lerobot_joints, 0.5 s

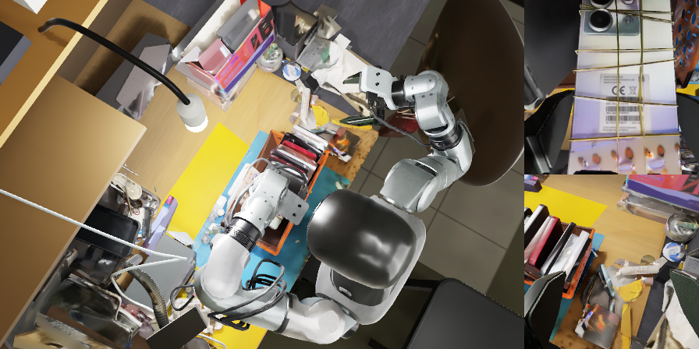R joints 9 -38 -66 -48 15 74 85, 175 -268 184, 72 38 -59, 43 -90 -7, 82. L joints -120 37 -97 -19 -7 6 -72, 225 -8 133, 14 1 -99, -3 100 1, 76. Camera 134 123 1142, 11 -17 -98, -84 -54 0
{"right_j1.pos": 9.4, "right_j2.pos": -38.0, "right_j3.pos": -66.0, "right_j4.pos": -48.1, "right_j5.pos": 15.4, "right_j6.pos": 74.0, "right_j7.pos": 85.1, "right_grip.pos": 100, "left_j1.pos": -120.4, "left_j2.pos": 36.7, "left_j3.pos": -96.7, "left_j4.pos": -18.5, "left_j5.pos": -6.7, "left_j6.pos": 5.9, "left_j7.pos": -72.4, "left_grip.pos": 93}

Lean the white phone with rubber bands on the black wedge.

{"right_j1.pos": 9.4, "right_j2.pos": -38.0, "right_j3.pos": -66.0, "right_j4.pos": -48.1, "right_j5.pos": 15.4, "right_j6.pos": 74.0, "right_j7.pos": 85.1, "right_grip.pos": 100, "left_j1.pos": -119.4, "left_j2.pos": 36.7, "left_j3.pos": -97.3, "left_j4.pos": -15.6, "left_j5.pos": -6.1, "left_j6.pos": 3.5, "left_j7.pos": -72.1, "left_grip.pos": 43}
